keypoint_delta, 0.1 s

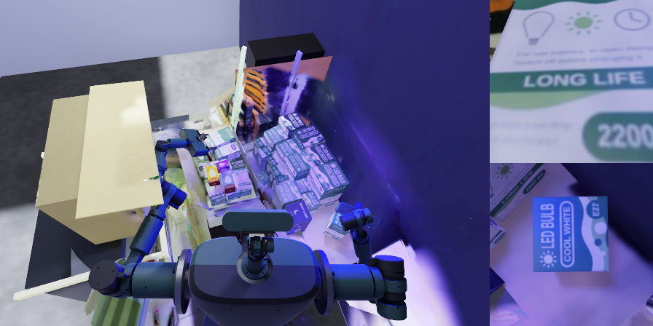R 496 1103 443, 20 90 38, 88 0 -48, 86. L -153 1111 843, 69 54 47, 51 9 -86, 80. Camera 1369, 2 84 54, 100 -2 0

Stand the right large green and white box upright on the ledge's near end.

R500500500500500500500500500 L500425506498500503506502491
